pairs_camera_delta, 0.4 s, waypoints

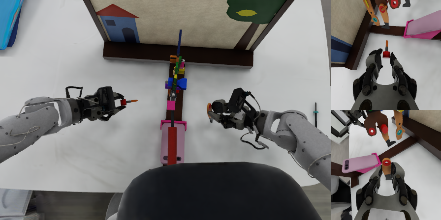R 152 1 980, -88 -23 42, 43 -77 47, 23. L -142 -23 968, 80 -18 58, 20 98 3, 19. Camera 1072, 0 -17 -99

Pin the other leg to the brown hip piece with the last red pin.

R: position x=-65 y=-16 z=-12 rotation rx=+10.5 ry=-13.0 rz=-6.7 grip=-23 | L: position x=+88 y=-11 z=-19 rotation rx=+4.7 ry=+3.0 rz=+17.5 grip=-19
